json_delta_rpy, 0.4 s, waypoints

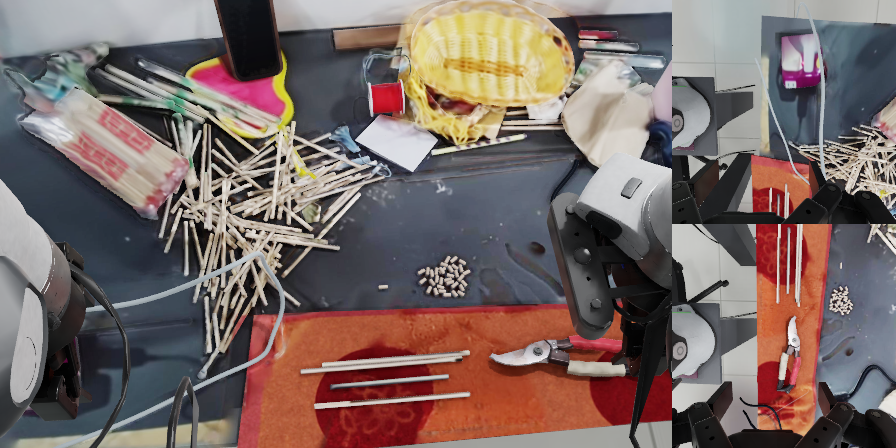R 254 -266 248, -2 3 -100, 100 2 -2, 88. L 256 254 273, 0 -1 -100, 100 0 0, 88. Camera 30 29 1027, 41 -3 -91, -8 -100 0

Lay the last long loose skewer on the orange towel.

{"right": {"position": {"x": 1.8, "y": -23.4, "z": 7.8}, "rotation": {"roll": -1.7, "pitch": -1.1, "yaw": -1.0}}, "left": {"rotation": {"roll": 0.0, "pitch": 0.0, "yaw": -0.1}}}
